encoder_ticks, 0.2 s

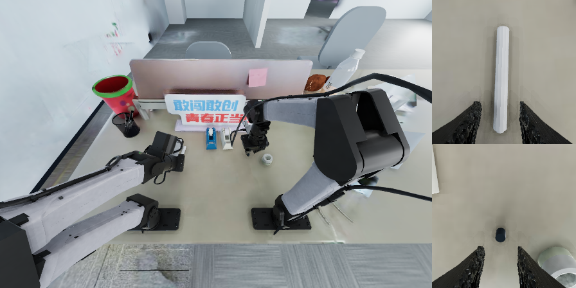R joints 15 96 59 -52 0 6, 270 -159 42, 0 0 -100, 14 -99 0, 36. L joints -19 58 19 -20 -7 -10, 226 168 33, 51 -7 -86, -14 -99 -1, 41. Camera -61 2 567, 58 0 -81, 0 -100 0
2215,3143,2716,1454,2044,2116,36,1829,2708,2269,1815,1972,1929,41

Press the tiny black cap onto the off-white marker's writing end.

2223,3150,2712,1459,2046,2129,35,1829,2708,2269,1815,1972,1929,40
